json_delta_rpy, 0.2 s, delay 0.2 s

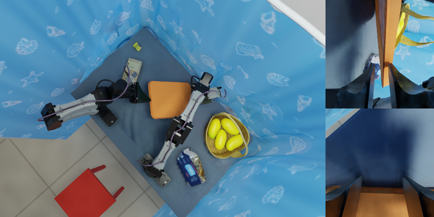R 463 -82 16, 19 -14 -97, -57 -82 0, 60. L 230 77 164, 72 -50 -48, 39 -28 88, 20. Camera 137 -149 1356, 10 11 -99, 74 -67 0

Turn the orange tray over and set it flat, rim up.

{"right": {"position": {"x": -0.3, "y": 0.1, "z": 0.0}, "grip": 0.70}, "left": {"position": {"x": 18.0, "y": -11.6, "z": 16.5}, "rotation": {"roll": -3.6, "pitch": -5.2, "yaw": 0.0}}}
